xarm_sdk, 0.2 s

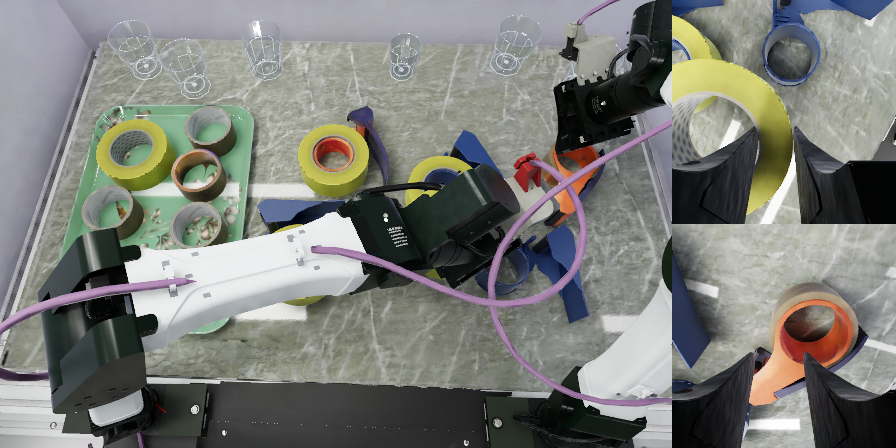R 427 -359 110, 37 13 -92, 32 -95 -1, 39. L 212 -168 152, 31 -66 -68, -89 -45 3, 28. Camera -1 2 731, 40 3 -92, 3 -100 -2
right.set_servo_cartesian([426.8, -359.4, 110.3, -179.6, -23.2, 18.5])
right.set_gripper_position(384)
left.set_servo_cartesian([212.0, -167.6, 151.6, 177.4, -46.9, -61.5])
left.set_gripper_position(272)

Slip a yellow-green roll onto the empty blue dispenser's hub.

right.set_servo_cartesian([426.8, -359.1, 110.5, -179.5, -23.2, 18.5])
right.set_gripper_position(382)
left.set_servo_cartesian([209.0, -218.1, 152.1, 179.5, -50.5, -63.9])
left.set_gripper_position(86)
